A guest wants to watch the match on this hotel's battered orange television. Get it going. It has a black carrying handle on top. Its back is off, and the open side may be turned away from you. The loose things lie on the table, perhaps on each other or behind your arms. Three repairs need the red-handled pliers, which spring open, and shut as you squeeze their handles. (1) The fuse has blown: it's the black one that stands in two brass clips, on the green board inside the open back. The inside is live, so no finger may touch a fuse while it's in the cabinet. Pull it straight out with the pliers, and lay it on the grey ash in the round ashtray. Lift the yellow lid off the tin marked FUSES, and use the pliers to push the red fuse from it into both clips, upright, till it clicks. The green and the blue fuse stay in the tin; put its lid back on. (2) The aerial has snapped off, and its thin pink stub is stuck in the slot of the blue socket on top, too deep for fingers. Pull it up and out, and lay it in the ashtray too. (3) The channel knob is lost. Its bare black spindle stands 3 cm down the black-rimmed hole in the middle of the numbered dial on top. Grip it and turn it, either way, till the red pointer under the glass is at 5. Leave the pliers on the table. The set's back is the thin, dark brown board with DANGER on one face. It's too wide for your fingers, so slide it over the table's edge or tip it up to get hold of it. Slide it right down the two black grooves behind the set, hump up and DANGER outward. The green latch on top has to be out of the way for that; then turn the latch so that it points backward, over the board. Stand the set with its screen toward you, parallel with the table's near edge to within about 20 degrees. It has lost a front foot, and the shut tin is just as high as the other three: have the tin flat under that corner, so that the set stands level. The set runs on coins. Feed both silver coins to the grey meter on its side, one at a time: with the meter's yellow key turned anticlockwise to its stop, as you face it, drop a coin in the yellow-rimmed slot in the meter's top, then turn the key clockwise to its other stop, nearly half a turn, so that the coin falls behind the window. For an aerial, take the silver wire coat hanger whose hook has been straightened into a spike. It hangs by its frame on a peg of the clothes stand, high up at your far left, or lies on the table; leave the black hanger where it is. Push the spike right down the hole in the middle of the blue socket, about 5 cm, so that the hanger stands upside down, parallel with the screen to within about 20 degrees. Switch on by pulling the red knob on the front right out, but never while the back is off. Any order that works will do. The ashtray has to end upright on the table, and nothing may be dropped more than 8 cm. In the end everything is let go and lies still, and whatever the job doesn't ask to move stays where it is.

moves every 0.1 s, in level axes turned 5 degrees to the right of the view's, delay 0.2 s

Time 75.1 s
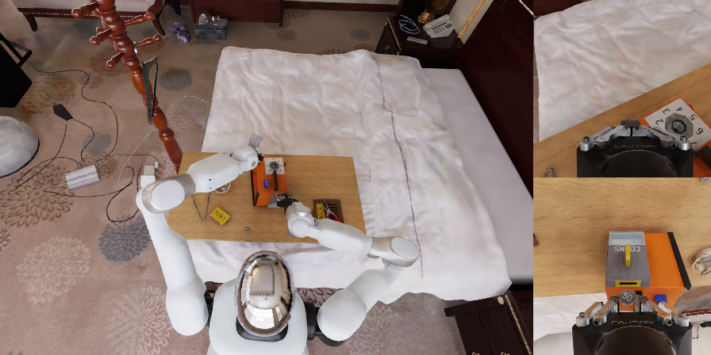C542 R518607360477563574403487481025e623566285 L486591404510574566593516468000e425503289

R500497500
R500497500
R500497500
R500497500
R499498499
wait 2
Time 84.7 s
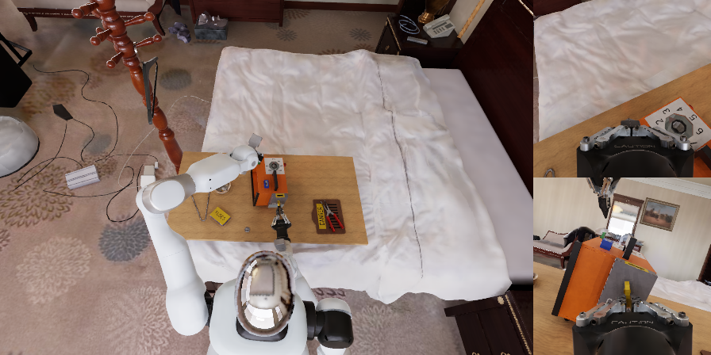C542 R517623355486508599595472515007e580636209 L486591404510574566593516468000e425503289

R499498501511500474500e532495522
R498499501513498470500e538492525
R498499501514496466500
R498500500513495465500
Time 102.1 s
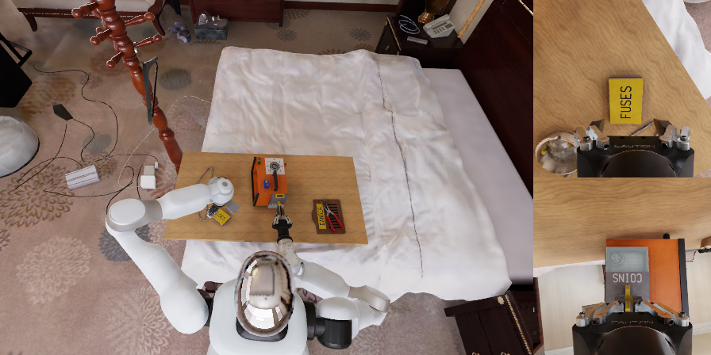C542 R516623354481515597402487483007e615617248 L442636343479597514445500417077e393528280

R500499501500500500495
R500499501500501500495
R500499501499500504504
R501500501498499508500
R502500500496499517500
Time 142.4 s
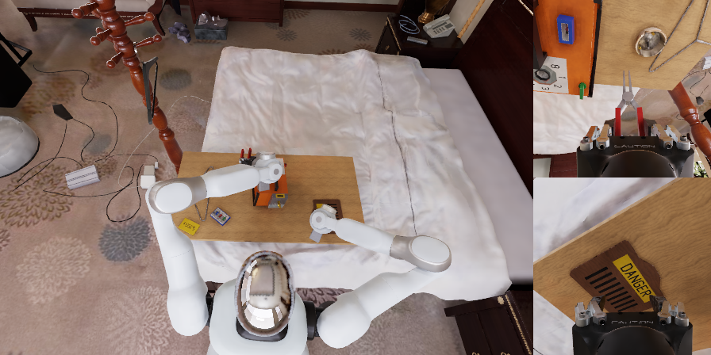C542 R573629346522586545410500543069e631530272 L479575386463568563408482465043e436498289

L560494522502514499500
L559498527504515499500
L542510521503511499500
L529518515502507499500e505524518
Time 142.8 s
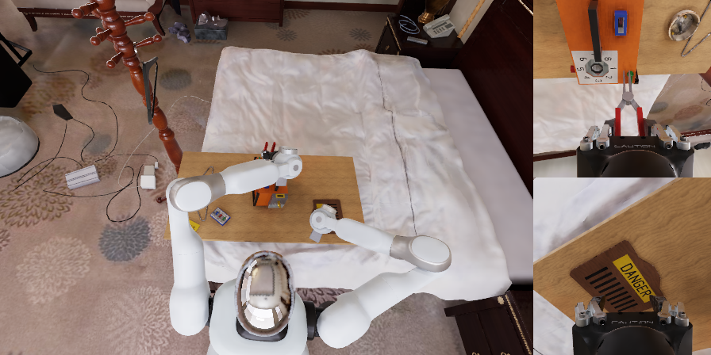C542 R573629346522586545410500543069e631530272 L502571393475567570403483482043e446500292

L512517507501503500500e497523516
L504515501
L499504501
hold
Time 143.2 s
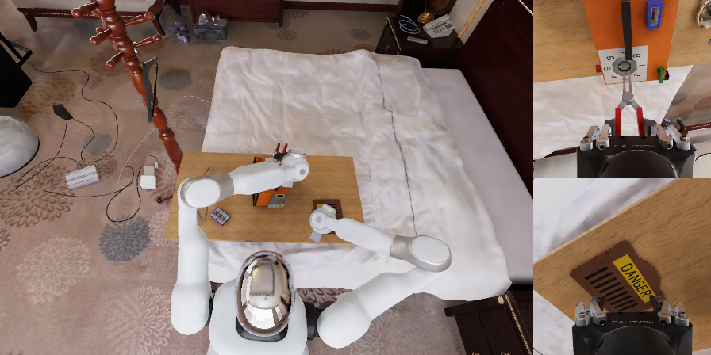C542 R573629346522586545410500543069e631530272 L512578399482565573402484490043e450507298

hold
hold
L499505501501501499500
L499511502501502498500
L497518501
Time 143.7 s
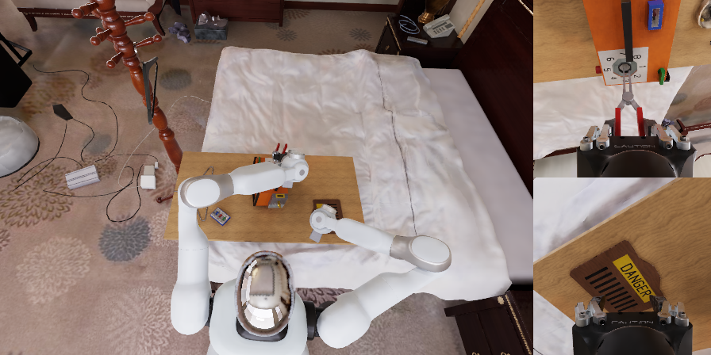C542 R573629346522586545410500543069e631530272 L512578399483565574402485490043e449508299

L497518501e492518510
L498514500e493519510
L499513499
L499509500
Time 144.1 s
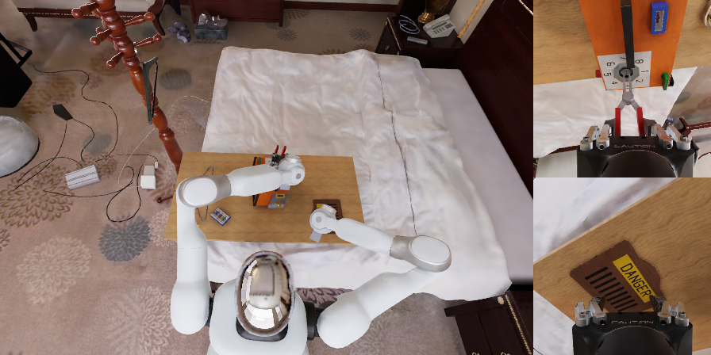C542 R573629346522586545410500543069e631530272 L511585399484565574401486491043e447512301

L499509500
L499507501
L499507501e496512505
L498507501e495513506
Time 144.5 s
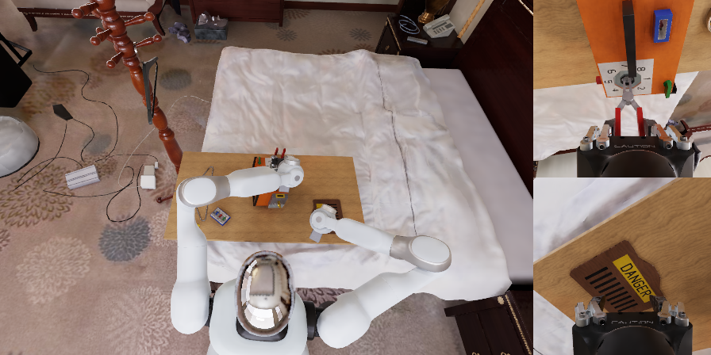C542 R573629346522586545410500543069e631530272 L511588399484565574401486491043e445515302

L499509499
L500505500
L500502500
hold
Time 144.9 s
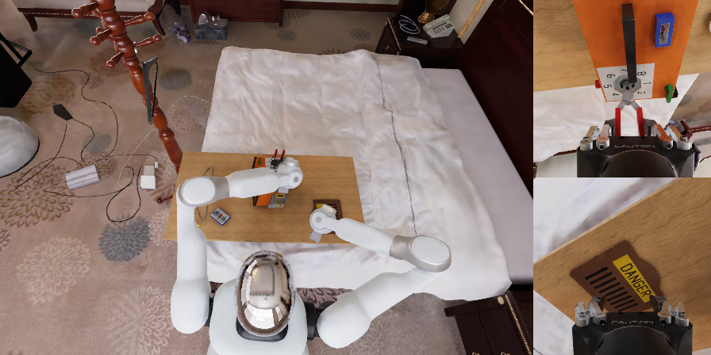C542 R573629346522586545410500543069e631530272 L510591400484565574401486491043e444518303

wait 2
L500500500500500500490
hold
L500500500500500500460
L500500500500500500460
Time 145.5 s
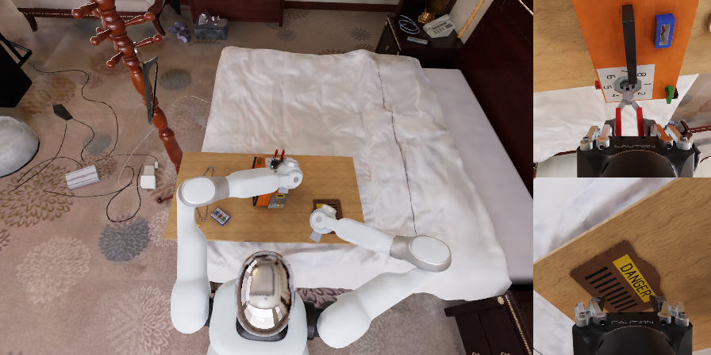C542 R573629346522586545410500543069e631530272 L510591400484565574401486491041e444518304

L500500500500500500460
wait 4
L500500500499502500490
L500500500499504500490
L500500499499510501490
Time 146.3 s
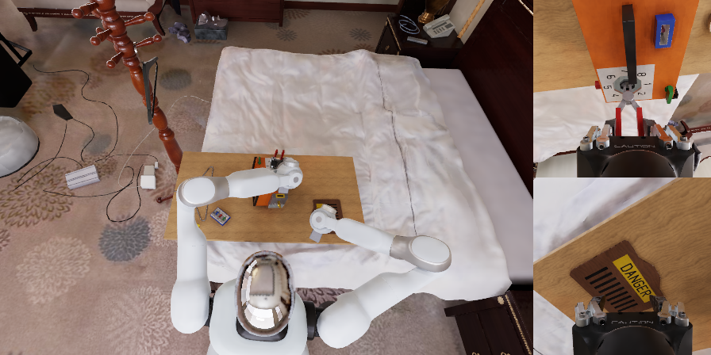C542 R573629346522586545410500543069e631530272 L510591400485565574401485492041e443518303

L501500499498515501490
L501500499498517501490e468508496
L501500499498518501490e468511496
L500500499497518500490
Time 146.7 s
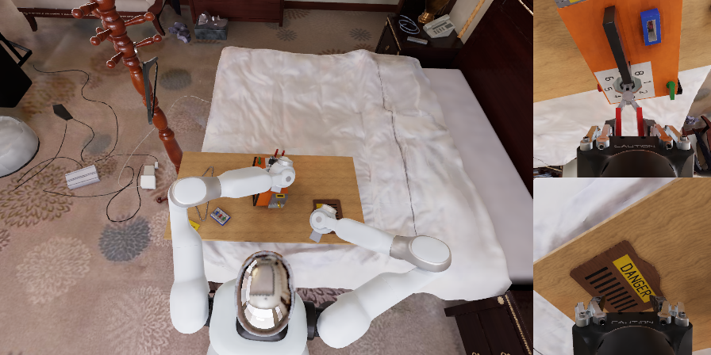C542 R573629346522586545410500543069e631530272 L511591400498567574402483513041e435518301

L500500500497518500490
L500500499497518501490
L500500499497518501490
L500500500497518501490
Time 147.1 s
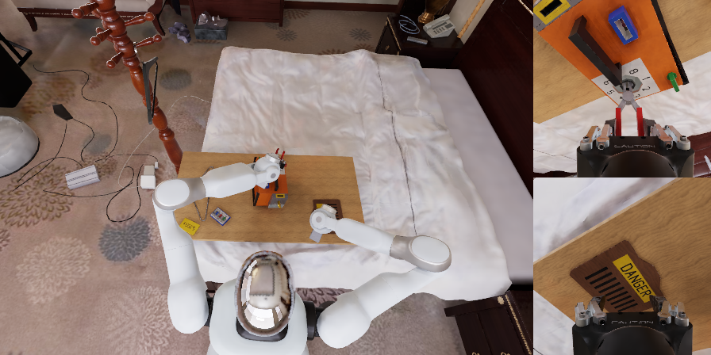C542 R573629346522586545410500543069e631530272 L511591400518570569410483540041e424520298

L499500500497518501490e492490492
L499500500497517501490e498485492
L498500500497517501490
L499500500497518501490
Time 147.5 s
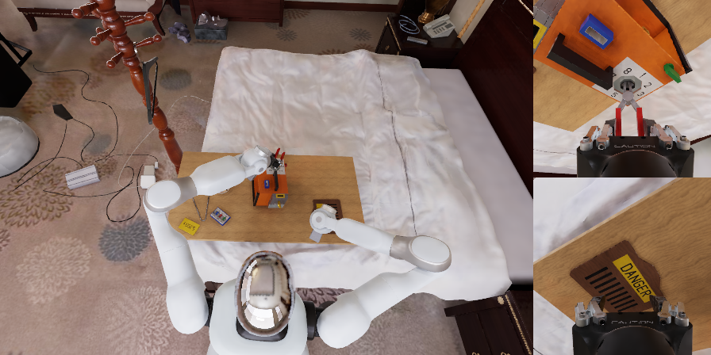C542 R573629346522586545410500543069e631530272 L512591399535573559425484564041e420518296

L498500500497518501490e508490498
L498500501497517501490e514488500
L499500501497518502490
L499500501497518501490
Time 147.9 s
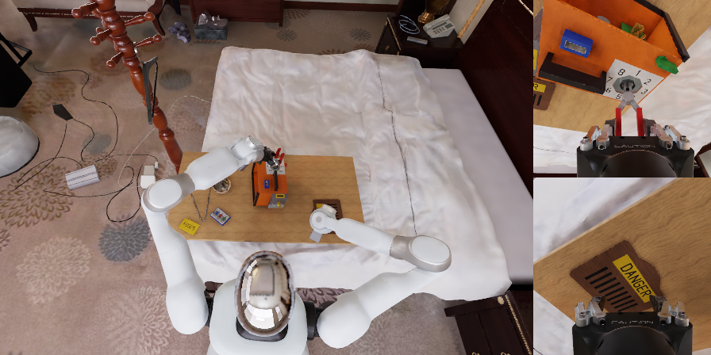C542 R573629346522586545410500543069e631530272 L512591398548576544446485583041e422516295

L499500502497517501490
L499500502497517501490
L499499502497518501490
L499499502498516501490
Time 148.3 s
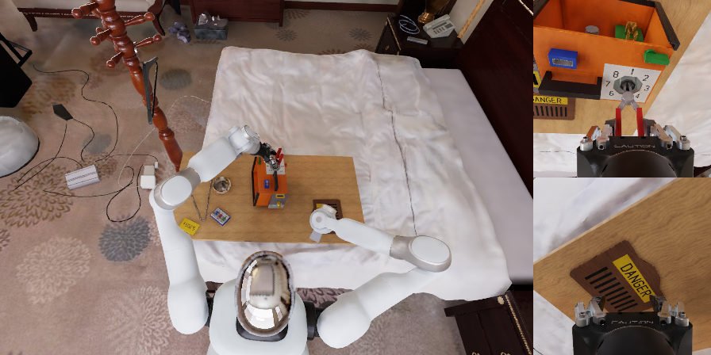C542 R573629346522586545410500543069e631530272 L512592398557578526472488595041e429517299

L500500503498514501490
L500500503498510501490
L500499503499506501490
L500499502
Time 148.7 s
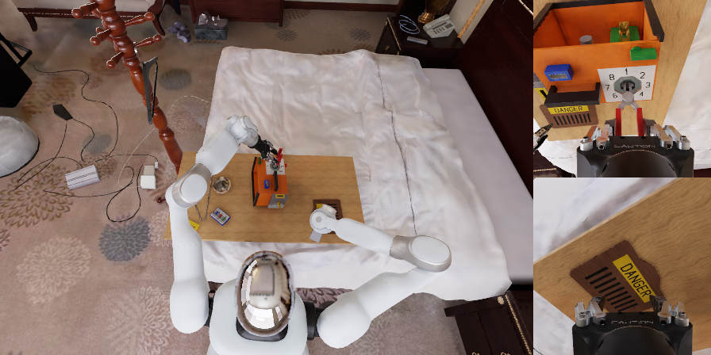C542 R573629346522586545410500543069e631530272 L512592397560580511493492599041e438522304

L500500502e498505501
L500500502e496504501
L499499502
L499499502
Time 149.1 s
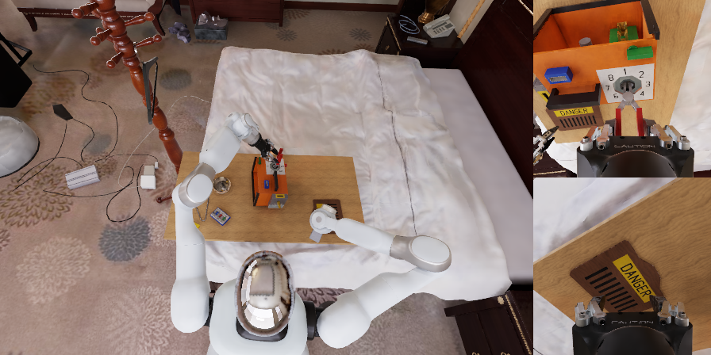C542 R573629346522586545410500543069e631530272 L513592397559580509496492600041e440525305

L499500502
L499500502
L499500502
L499500502
L499500502
L500500502
L500500502
hold
L499500502501499500509
L499500502
L500499501
L500499500500500500509
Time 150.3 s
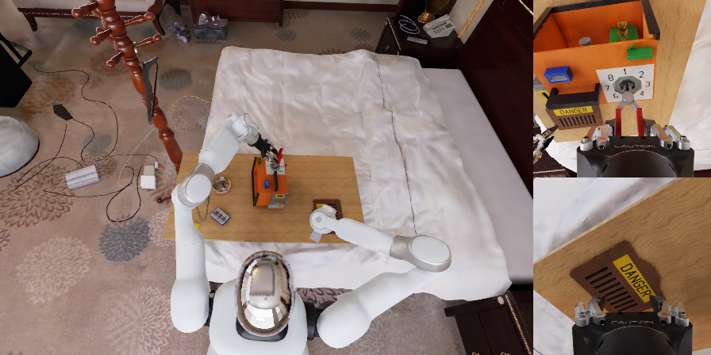C542 R573629346522586545410500543069e631530272 L513592398559580510496491600042e440525305

hold
hold
hold
hold
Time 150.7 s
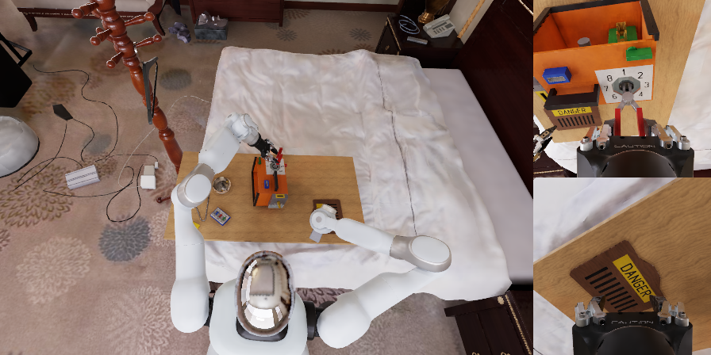C542 R573629346522586545410500543069e631530272 L512592398559580510495491600043e440525305

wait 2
L500493499
L500487498
L501480497
L503477497
L505472498
L506469498
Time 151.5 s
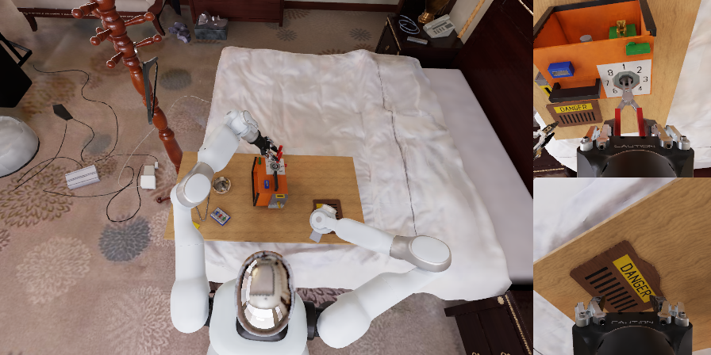C542 R573629346522586545410500543069e631530272 L512585397559580510495491600043e440522304

L504461491500498499500
L501455484500497499500
L494466465501496499500
L490483449501495499500e438472462
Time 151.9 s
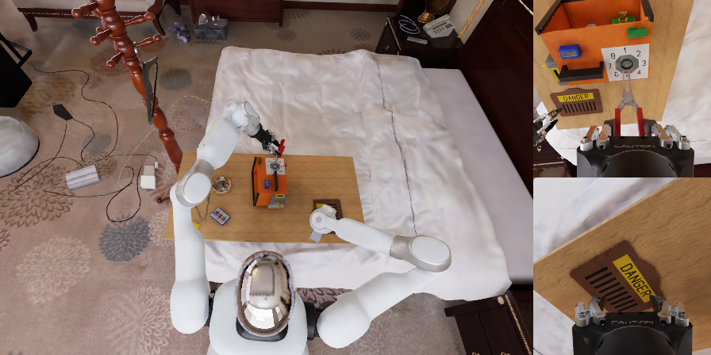C542 R573629346522586545410500543069e631530272 L513569394559580512493491599043e436515299

L487502436499497500500e434484460
L491512434499499500500
L495521454
L497527475498501500500
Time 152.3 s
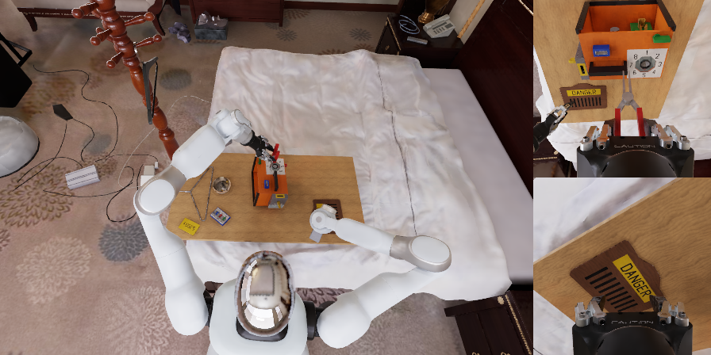C542 R573629346522586545410500543069e631530272 L507566375558579519484489598043e418507287

L498523489
L498516495
L500507498
L500504498
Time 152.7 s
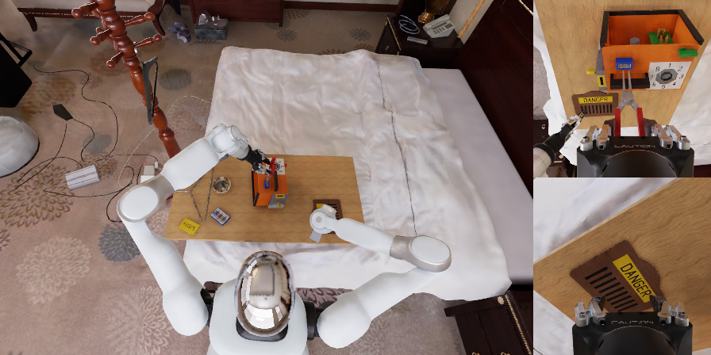C542 R573629346522586545410500543069e631530272 L506574369558580518485489598043e410507282

L500502498
L500502498
hold
hold
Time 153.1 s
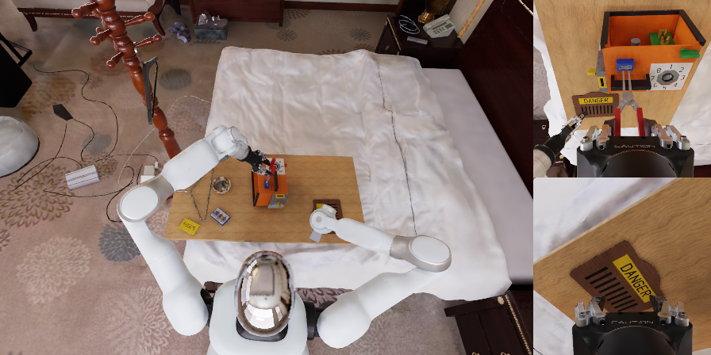C542 R573629346522586545410500543069e631530272 L506574369558580517485490598043e409508282

L499507499500500499500
L499512500501500498500
L499514499
L499512498
L499509499
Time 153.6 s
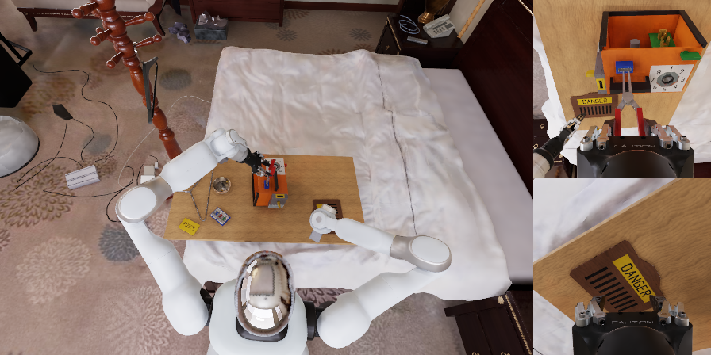C542 R573629346522586545410500543069e631530272 L505578369559578518484489598043e408510283

L499505500
L499505500
L499507500e502497500
L498509500e502498500
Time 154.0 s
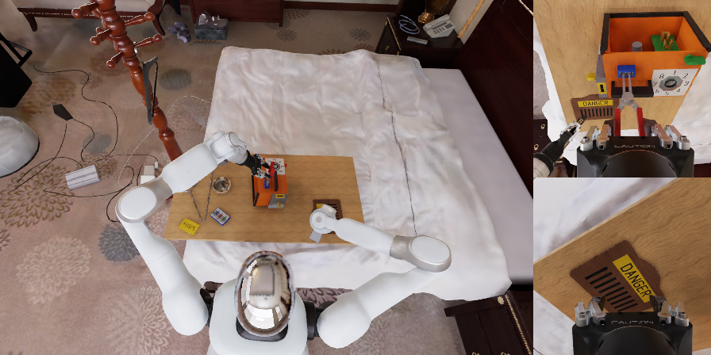C542 R573629346522586545410500543069e631530272 L505580369560578518485489598043e407511283

L499508500
L501504500500500501490
L501502499
L501500499500500500460
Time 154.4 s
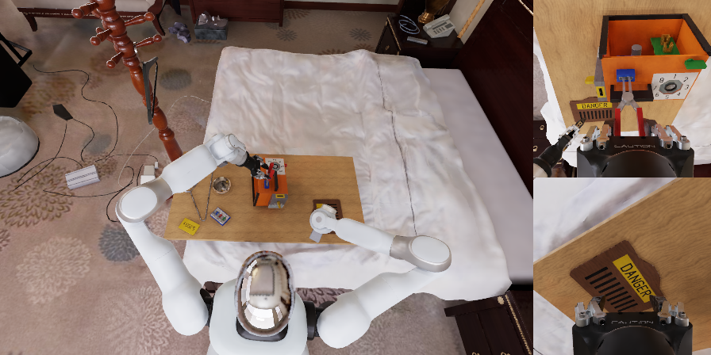C542 R573629346522586545410500543069e631530272 L504583369559578518484489598042e408510283

L500500500500500500460
L500500500500500500460
L500500500500500500460
hold
